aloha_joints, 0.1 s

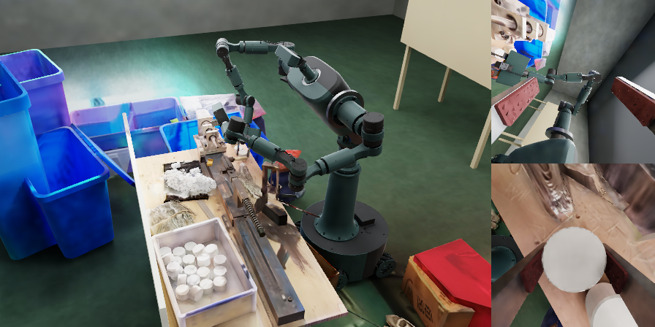R joints 42 73 90 115 -43 -43 -34, 288 -246 33, 30 41 -86, 81 -59 0, 48. L joints -31 87 -18 -60 -147 48 -42, 446 -81 387, -17 -98 -10, 36 -15 92, 78. Camera 928 1533 1268, -29 -77 -56, -94 35 0
[-0.547, 1.518, -0.309, -1.053, -2.560, 0.836, -0.727, 0.91, 0.728, 1.274, 1.573, 2.003, -0.758, -0.745, -0.590, 0.56]

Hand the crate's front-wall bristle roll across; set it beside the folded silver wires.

[-0.547, 1.518, -0.309, -1.053, -2.560, 0.836, -0.727, 0.91, 0.716, 1.277, 1.575, 1.992, -0.755, -0.744, -0.589, 0.43]
